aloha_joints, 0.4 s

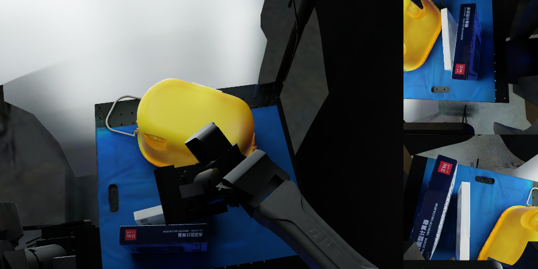R joints 33 118 116 -64 -21 -62, 384 31 164, 13 51 -85, 97 11 21, 47. L joints 14 88 88 -85 30 106, 291 272 196, 19 -46 -87, -98 1 -22, 67. Camera 170 59 929, 40 -6 -91, -14 -99 0
[0.237, 1.533, 1.541, -1.490, 0.516, 1.844, 0.90, 0.584, 2.065, 2.032, -1.110, -0.366, -1.078, 0.64]

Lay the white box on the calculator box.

[0.217, 1.510, 1.529, -1.489, 0.500, 1.844, 0.92, 0.604, 2.128, 2.095, -1.173, -0.330, -1.046, 0.64]
